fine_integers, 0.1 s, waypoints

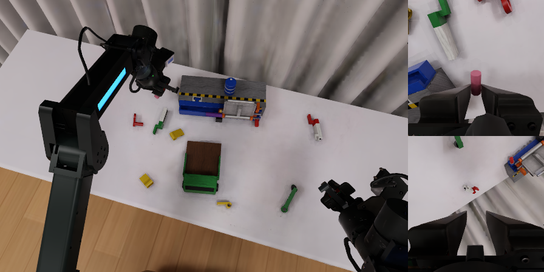R 323 -245 192, 73 9 -68, 34 82 47, 26. L 567 226 51, 22 -14 -96, 32 95 -6, 13. Camera 149 6 763, 38 7 -92, 20 -98 0
32282,-24544,19217,6632,22609,4094,2589,56710,22601,5088,4579,28571,-1530,1322

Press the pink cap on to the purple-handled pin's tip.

32678,-21819,18577,8887,22016,5911,2728,55336,20941,8390,3332,28779,-2807,0
